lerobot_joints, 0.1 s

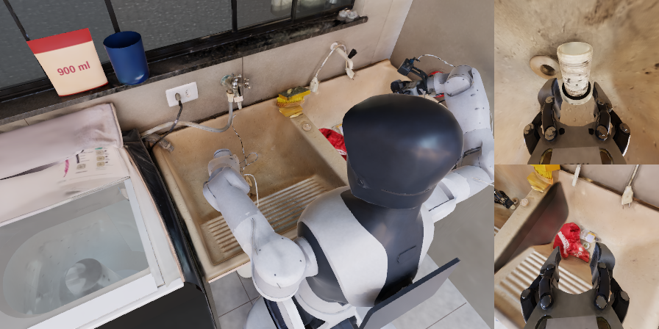R joints -80 -3 106 -73 12 -44 71, 458 -543 413, 70 41 -58, 50 -87 -2, 57. L joints 5 -87 56 -43 27 -44 -28, 558 225 46, 16 25 -95, -97 20 -11, 60. Camera -223 436 1261, 56 -28 -78, -44 -90 0
{"right_j1.pos": -80.0, "right_j2.pos": -3.5, "right_j3.pos": 105.7, "right_j4.pos": -73.5, "right_j5.pos": 11.8, "right_j6.pos": -43.5, "right_j7.pos": 71.4, "right_grip.pos": 45, "left_j1.pos": 5.2, "left_j2.pos": -87.1, "left_j3.pos": 56.0, "left_j4.pos": -43.1, "left_j5.pos": 27.5, "left_j6.pos": -43.6, "left_j7.pos": -27.5, "left_grip.pos": 48}

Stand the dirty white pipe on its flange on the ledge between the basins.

{"right_j1.pos": -80.0, "right_j2.pos": -3.5, "right_j3.pos": 105.7, "right_j4.pos": -73.5, "right_j5.pos": 11.8, "right_j6.pos": -43.5, "right_j7.pos": 71.4, "right_grip.pos": 45, "left_j1.pos": -3.9, "left_j2.pos": -83.4, "left_j3.pos": 54.6, "left_j4.pos": -55.9, "left_j5.pos": 23.8, "left_j6.pos": -40.6, "left_j7.pos": -32.5, "left_grip.pos": 15}
